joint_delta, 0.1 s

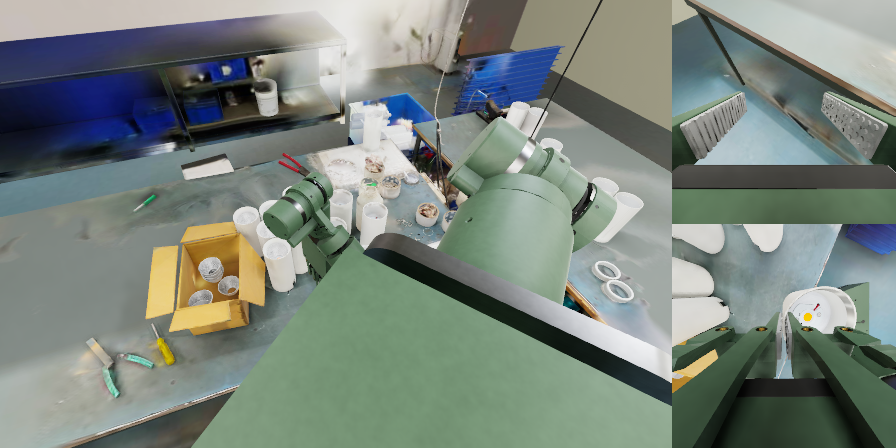R joints 111 -111 84 109 -23 -132 -71, 332 -384 198, 0 0 -100, -94 35 1, 4. L joints -79 -90 105 -100 18 45 -22, 605 418 106, 72 0 -69, 1 -100 1, 85. Torso joints 368. Base. Head -58 48. Camera 85 -54 904, 36 -57 -74, -84 -54 0

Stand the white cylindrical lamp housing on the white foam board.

R479544538552524483452496 B500500500 E500500
